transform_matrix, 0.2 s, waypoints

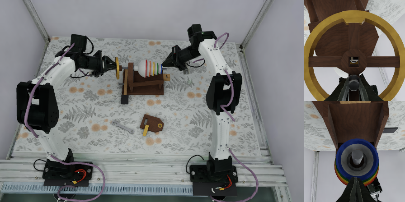R 448 -91 177, -1 79 -61, -100 -1 0, 0. L 425 131 183, 30 -79 -54, 94 15 31, 12. Camera -188 -18 956, 49 -2 -87, 1 -100 3
right matrix: 0.012 -1.000 -0.008 0.448 -0.615 -0.014 0.789 -0.091 -0.789 -0.005 -0.615 0.177; gripper: 0.000
left matrix: 0.166 0.939 0.300 0.425 0.598 0.147 -0.788 0.131 -0.784 0.310 -0.538 0.183; gripper: 0.012

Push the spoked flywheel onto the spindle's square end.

left matrix: 0.162 0.941 0.297 0.426 0.597 0.146 -0.789 0.131 -0.786 0.305 -0.538 0.180; gripper: 0.000
